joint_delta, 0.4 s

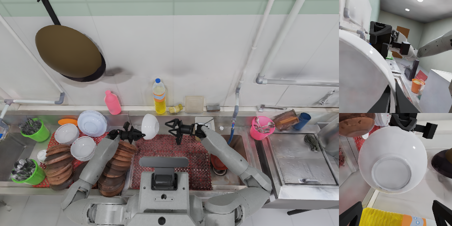R joints -32 -48 40 118 24 26 30, 512 1 610, 23 94 -24, 7 23 97, 87. L joints 9 49 -18 -104 66 13 71, 469 156 593, -8 -97 24, -96 14 22, 6. Camera -94 -37 1651, 57 3 -82, 2 -100 -2

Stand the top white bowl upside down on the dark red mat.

R496532514491524510487502 L500500500500500500500494
